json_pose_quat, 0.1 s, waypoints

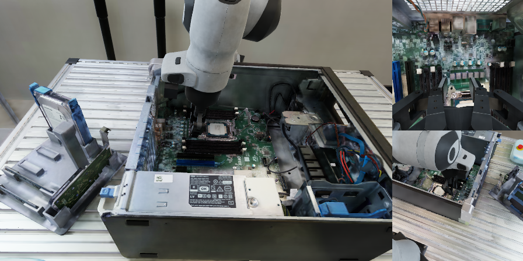R 340 41 55, -11 -13 -99, -94 -30 14, 35. Camera 753 162 459, -69 -19 -70, -32 95 5
{"arm": {"position": [0.340, 0.041, 0.055], "rotation": [0.086, 0.805, -0.587, -0.003], "gripper": 0.035}}

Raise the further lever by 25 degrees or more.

{"arm": {"position": [0.340, 0.054, 0.078], "rotation": [0.086, 0.808, -0.583, 0.000]}}
